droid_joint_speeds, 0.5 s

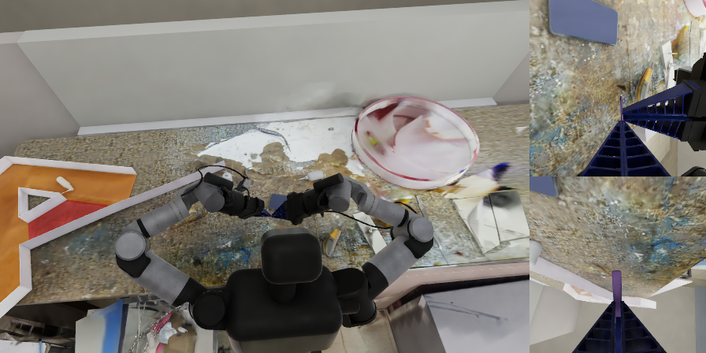R joints -74 -79 40 -123 -118 55 58, 324 -16 162, 12 71 -70, -99 1 -16, 7. L joints 65 137 97 -116 138 50 43, 325 11 174, 9 -69 -71, -10 -72 69, 2. Camera -183 46 1166, 57 -3 -82, -8 -100 -2

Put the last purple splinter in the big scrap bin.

[0.00, 0.00, 0.00, 0.00, 0.00, 0.00, 0.00, 0.67, 0.00, 0.00, 0.00, 0.00, 0.01, 0.00, 0.00, 1.00]
